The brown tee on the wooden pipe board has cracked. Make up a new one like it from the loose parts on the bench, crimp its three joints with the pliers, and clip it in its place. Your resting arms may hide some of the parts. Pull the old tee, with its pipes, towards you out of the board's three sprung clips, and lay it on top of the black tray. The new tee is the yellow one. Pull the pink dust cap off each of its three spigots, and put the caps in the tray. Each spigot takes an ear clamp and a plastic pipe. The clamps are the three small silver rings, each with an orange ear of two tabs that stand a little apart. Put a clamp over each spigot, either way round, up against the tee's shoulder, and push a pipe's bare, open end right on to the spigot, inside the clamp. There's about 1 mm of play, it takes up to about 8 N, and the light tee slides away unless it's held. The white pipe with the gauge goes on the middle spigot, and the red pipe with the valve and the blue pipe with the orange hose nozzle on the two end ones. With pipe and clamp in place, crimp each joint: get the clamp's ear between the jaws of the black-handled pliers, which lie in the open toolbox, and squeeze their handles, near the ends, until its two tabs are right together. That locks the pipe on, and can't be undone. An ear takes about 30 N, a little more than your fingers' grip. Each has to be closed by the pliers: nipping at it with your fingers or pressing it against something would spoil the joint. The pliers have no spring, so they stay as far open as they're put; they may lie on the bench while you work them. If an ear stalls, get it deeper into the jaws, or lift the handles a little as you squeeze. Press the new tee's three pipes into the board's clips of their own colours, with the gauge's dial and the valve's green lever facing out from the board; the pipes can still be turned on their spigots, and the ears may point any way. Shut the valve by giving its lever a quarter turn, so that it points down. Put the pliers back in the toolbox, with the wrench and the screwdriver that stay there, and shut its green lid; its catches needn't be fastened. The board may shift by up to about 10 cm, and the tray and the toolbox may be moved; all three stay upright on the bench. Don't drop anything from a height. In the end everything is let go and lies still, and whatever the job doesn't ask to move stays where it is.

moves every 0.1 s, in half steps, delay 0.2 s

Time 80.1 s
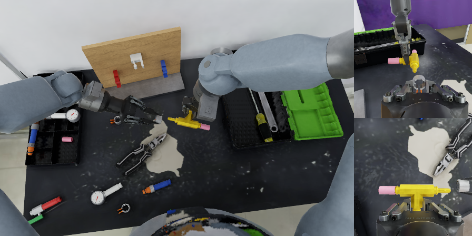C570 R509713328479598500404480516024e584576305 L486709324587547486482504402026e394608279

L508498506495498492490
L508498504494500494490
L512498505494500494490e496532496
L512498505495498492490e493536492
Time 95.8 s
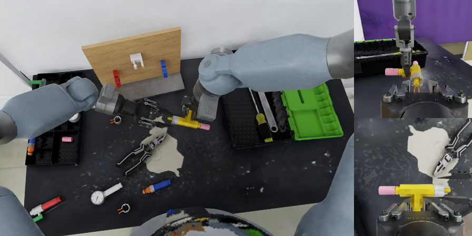C570 R508713328479598500404479517024e584576305 L496709323591537484483499401037e393620278

L456490493497498520500
L453490475494498534500
L456478471494498536500
L464482464492498536500
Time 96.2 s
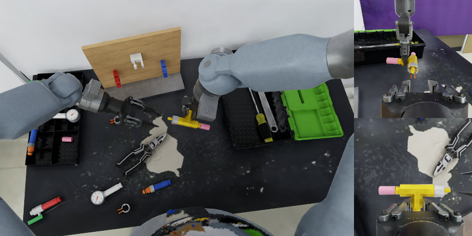C570 R508713328479598500404479517024e584576305 L484708322586548484485495401038e388614274

L464484462494498538500
L462484462494498538500
L460484459494496536500
L455488457496494536500
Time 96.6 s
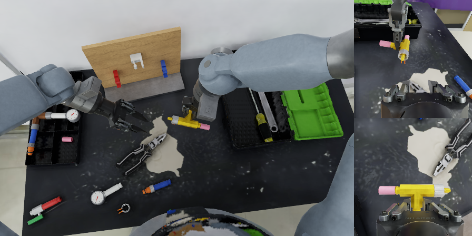C570 R508713328479598500404479517024e584576305 L473706315568571483491484402038e384598266

L449492453498492532500
L449496451498492528500
L453498455499492524500
L455500457501494520500
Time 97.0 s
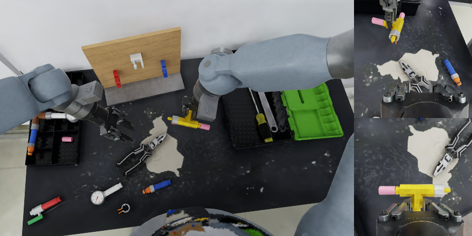C570 R508713328479598500404479517024e584576305 L463705308551584484500481402038e382589259

L449504457503492518500
L445506454503490516500
L466500468501494510500
L468502468501494508500
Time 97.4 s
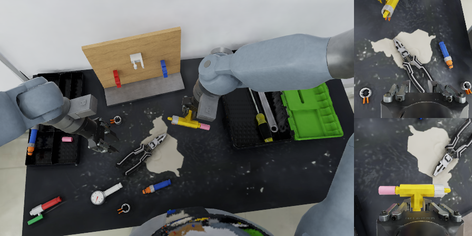C570 R508713328479598500404479517024e584576305 L452706299539591487509483402038e379586249

L452506465503492512500
L445510454503490512500
L466504470504494506500e493488455
L468504470504494504500e495486454
